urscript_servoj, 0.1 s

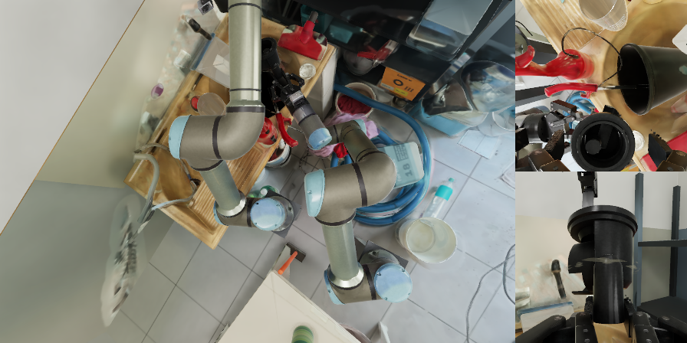R joints 128 -42 97 -235 -71 181, 487 434 453, 54 84 0, 84 -54 0, 32. L joints 113 -62 44 -54 -101 69, 506 537 608, -19 -29 -94, 65 68 -34, 88. Camera 108 74 1407, 1 26 -97, 45 -86 -23
servoj([2.2326, -0.7361, 1.6929, -4.0967, -1.2352, 3.1507]) # right
rq_move(161) # right
servoj([1.9777, -1.0884, 0.7593, -0.9441, -1.7669, 1.1995]) # left
rq_move(0) # left

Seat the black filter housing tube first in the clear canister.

rq_move(255) # right
servoj([1.9761, -1.0967, 0.7864, -0.9622, -1.7687, 1.1952]) # left
